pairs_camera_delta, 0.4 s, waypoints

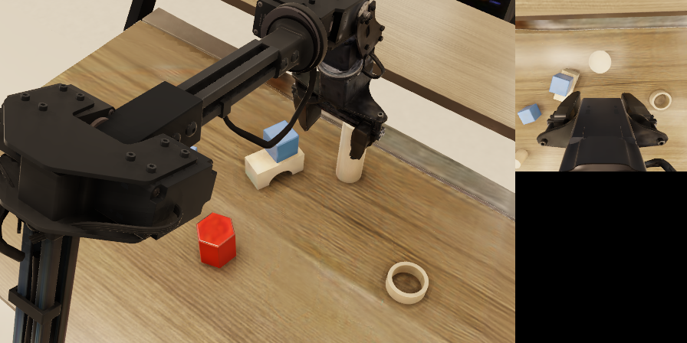R 76 -42 633, 7 55 83, 78 49 -39, 51. Camera 585, 0 -63 -78

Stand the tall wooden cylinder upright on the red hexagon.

position x=+30 y=-9 z=+43 rotation rx=-0.5 ry=+0.5 rz=+0.0
